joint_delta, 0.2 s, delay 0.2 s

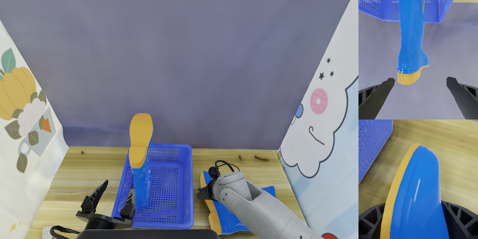R joints -66 -44 41 -103 73 49 -34, 467 -162 24, 51 14 -85, 33 -94 4, 52. L joints 105 -25 -39 -136 156 22 -54, 350 134 231, 98 -20 2, 20 98 -9, 82. Camera 25 -23 785, 75 -2 -67, 0 -100 3

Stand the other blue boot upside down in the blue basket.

R511529570499593509540460 L500500500500500500500501
